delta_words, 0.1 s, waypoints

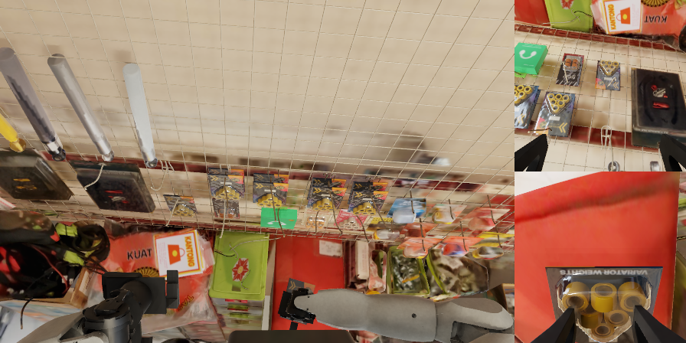R 127 1316 256, 3 99 13, -96 -1 28, 42. L -200 817 218, 5 81 58, -100 6 1, 89. Camera 1434, 1 87 49, 100 -1 0

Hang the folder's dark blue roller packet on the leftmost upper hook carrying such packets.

R right 3 up 11 near 7 tipaway 2 close 26
